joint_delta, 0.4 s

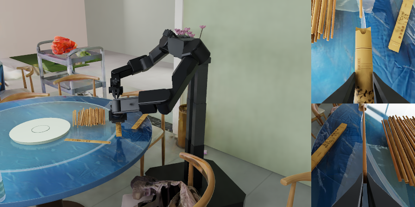R joints -27 52 37 -75 -28 67 3, 495 -258 114, 14 80 -58, 98 -18 0, 6. L joints 50 -28 -60 62 29 -71 -22, 555 93 94, -13 -63 -77, -98 19 1, 28. Torso joints 39. Base. Camera 861 1728 813, -29 -89 -34, -95 31 0

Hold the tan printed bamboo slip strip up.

R500500500500500500500494 L505499500497500500499494 B500500500
